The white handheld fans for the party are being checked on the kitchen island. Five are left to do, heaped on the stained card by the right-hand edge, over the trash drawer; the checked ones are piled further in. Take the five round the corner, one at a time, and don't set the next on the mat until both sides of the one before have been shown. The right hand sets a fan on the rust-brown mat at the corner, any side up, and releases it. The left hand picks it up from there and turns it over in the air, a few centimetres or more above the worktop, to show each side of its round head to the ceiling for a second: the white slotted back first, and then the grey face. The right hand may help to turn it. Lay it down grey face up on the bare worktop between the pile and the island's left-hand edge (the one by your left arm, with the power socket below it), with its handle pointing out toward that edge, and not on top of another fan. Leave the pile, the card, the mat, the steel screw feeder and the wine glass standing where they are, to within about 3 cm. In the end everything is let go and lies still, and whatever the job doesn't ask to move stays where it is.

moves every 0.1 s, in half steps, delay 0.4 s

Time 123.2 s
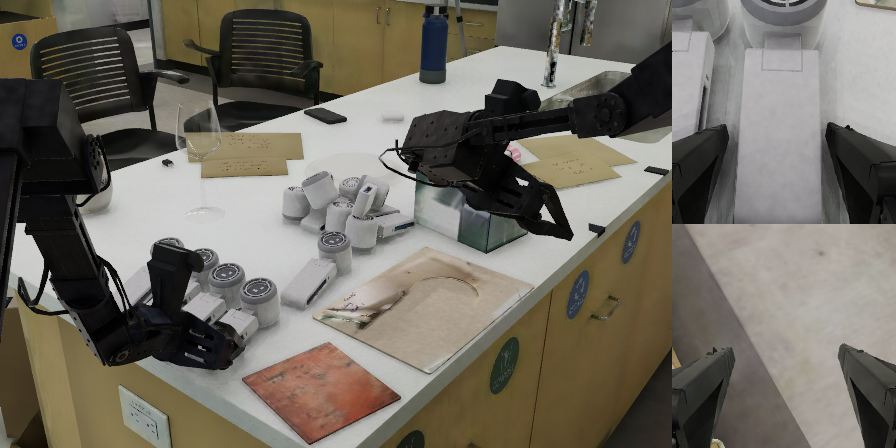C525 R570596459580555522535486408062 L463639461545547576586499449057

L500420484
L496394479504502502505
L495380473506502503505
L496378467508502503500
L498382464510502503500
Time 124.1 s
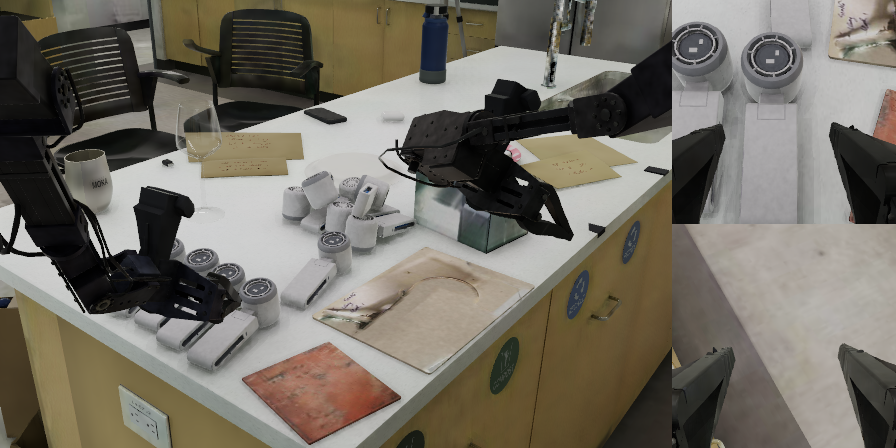C525 R570596459580555522535486408062 L463613455546545577585501448062

L502474480
L504490486
L503496490
L503498492
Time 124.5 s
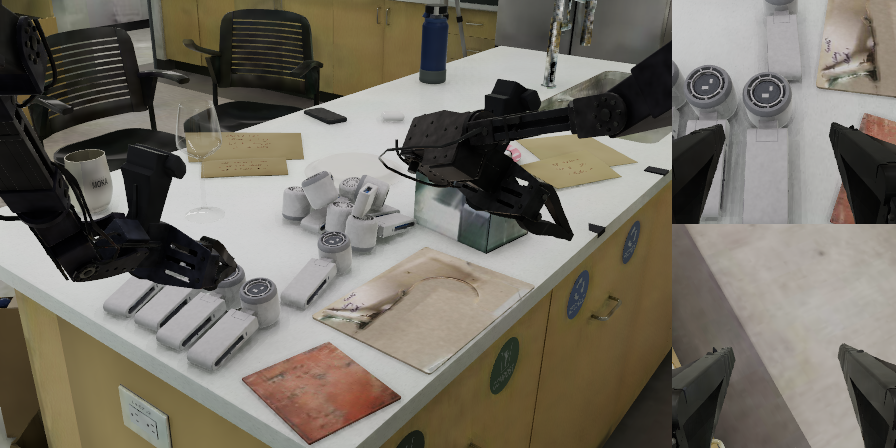C525 R570596459580555522535486408062 L463600450545541579585505448062

L503496492
L503496492
L503496492
L503498492
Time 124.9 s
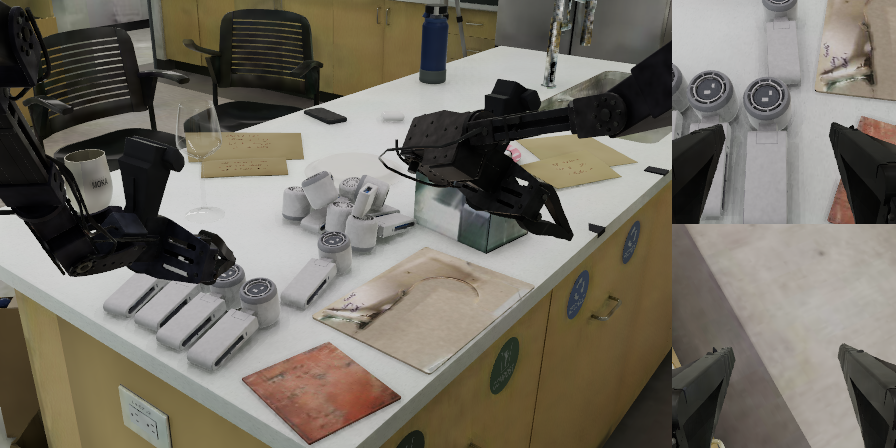C525 R570596459580555522535486408062 L463599449545541579585506448062

L503498492
L503498494
L503500492
L503500492
L502500496
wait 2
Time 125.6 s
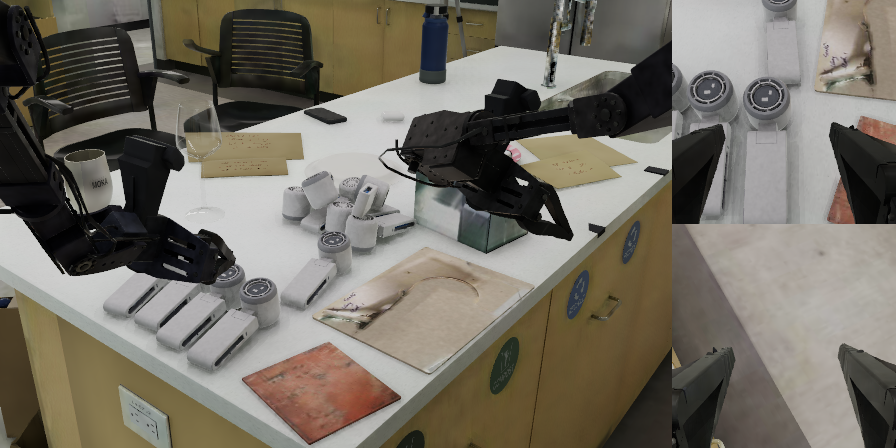C525 R570596459580555522535486408062 L463599449545541579585506448062

hold
hold
hold
hold
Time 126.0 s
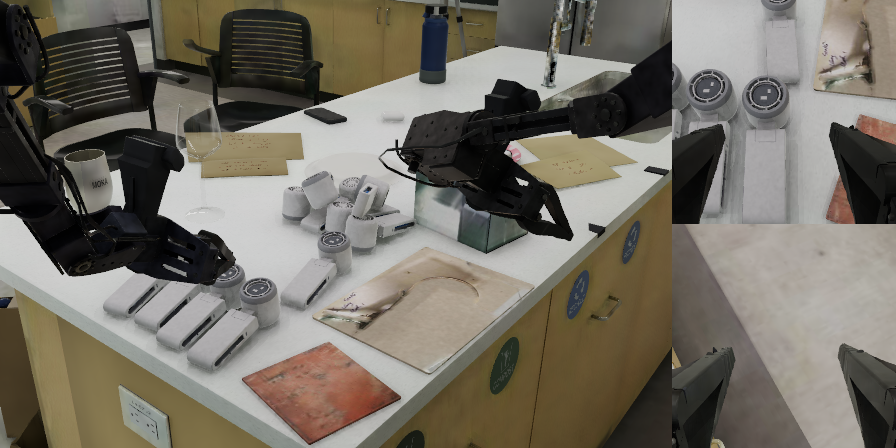C525 R570596459580555522535486408062 L463599448545541579585506448062

hold
hold
hold
hold
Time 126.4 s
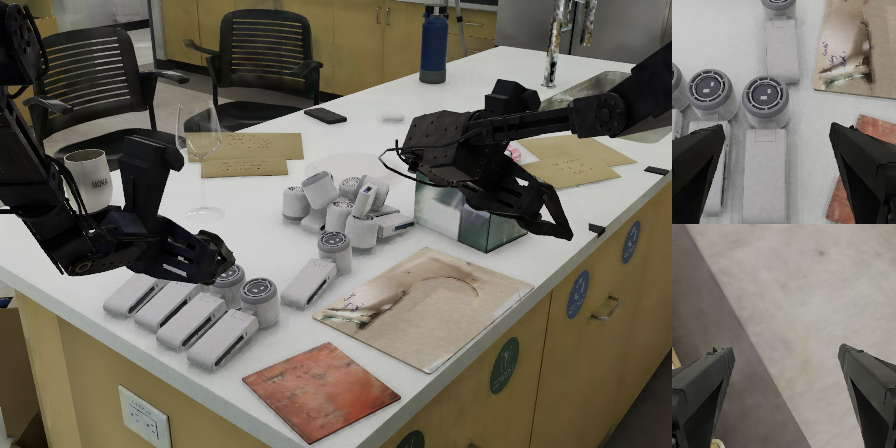C525 R570596459580555522535486408062 L463599448545541579585506448062

hold
hold
hold
hold
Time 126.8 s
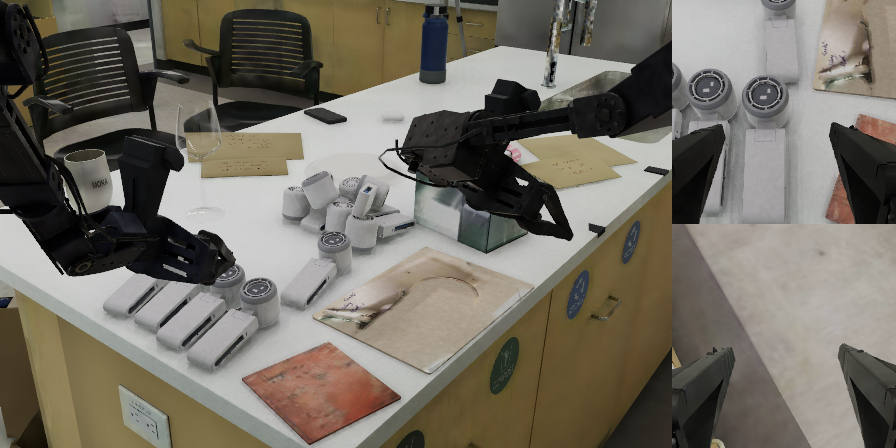C525 R570596459580555522535486408062 L463599448545541579585506448062

done
